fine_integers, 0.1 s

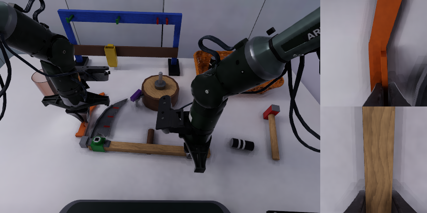R 192 -112 21, -2 1 -100, 100 -6 -2, 20. L 289 187 29, 0 0 -100, 2 -100 0, 4. Camera -19 -18 439, 65 -3 -76, 0 -100 3
19169,-11186,2128,-22741,-21339,165,1986,28889,18693,2915,31379,311,0,436

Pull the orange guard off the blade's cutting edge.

19017,-11082,2038,-22575,-21500,226,0,28772,18887,2829,31380,302,13,2392
